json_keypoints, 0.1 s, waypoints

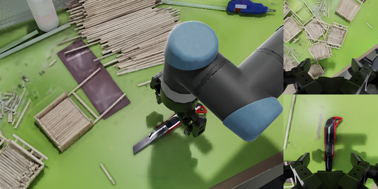R 279 -83 64, 1 0 -100, -98 -22 -1, 85. L 325 322 306, -2 3 -100, -66 -75 -1, 85. Camera 52 106 792, 38 -18 -91, -43 -90 0
{"right": {"points": [278.1, -82.9, 183.8, 330.1, -71.6, 64.2, 227.6, -94.2, 63.5]}, "left": {"points": [327.2, 318.6, 425.8, 290.5, 282.3, 305.4, 359.7, 361.3, 306.3]}}

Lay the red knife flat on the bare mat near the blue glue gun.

{"right": {"points": [269.9, -78.9, 175.9, 320.9, -68.6, 55.7, 218.2, -89.9, 56.1]}, "left": {"points": [327.1, 318.6, 425.6, 290.5, 282.4, 305.3, 359.6, 361.3, 306.2]}}
